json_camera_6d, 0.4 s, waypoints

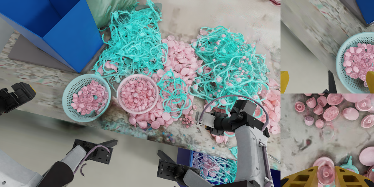R 338 147 658, -8 17 98, 27 -94 19, 17. L -434 22 455, -24 -13 96, 84 -53 14, 94. Camera 752, 0 -28 -96
{"right": {"position": [0.338, 0.147, 0.658], "rotation": [-0.959, -0.281, -0.032, 0.270, -0.944, 0.191], "gripper": 0.017}, "left": {"position": [-0.434, 0.022, 0.455], "rotation": [-0.493, -0.837, -0.236, 0.835, -0.531, 0.141], "gripper": 0.094}}

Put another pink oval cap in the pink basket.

{"right": {"position": [0.340, 0.141, 0.647], "rotation": [-0.961, -0.275, -0.018, 0.269, -0.949, 0.162], "gripper": 0.004}, "left": {"position": [-0.434, 0.021, 0.455], "rotation": [-0.492, -0.838, -0.237, 0.836, -0.530, 0.141], "gripper": 0.094}}
